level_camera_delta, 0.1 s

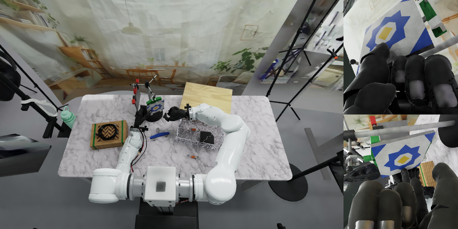R -31 1063 662, -52 75 41, 85 42 31, 30, tips 0 -124 193, 17 -152 190, 11 -119 113, 15 -111 103, 21 -115 96. L -158 1055 688, 89 -30 35, -41 -17 90, 6, tips -17 148 195, -13 150 194, -11 118 119, -7 115 105, 2 117 92. Camera 1289, -1 85 52, 100 1 0

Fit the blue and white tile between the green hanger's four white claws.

R500500500500500500503t501499500i500500500m500500500l500500500 L498503507500500500494t500500500i500500500m500500500
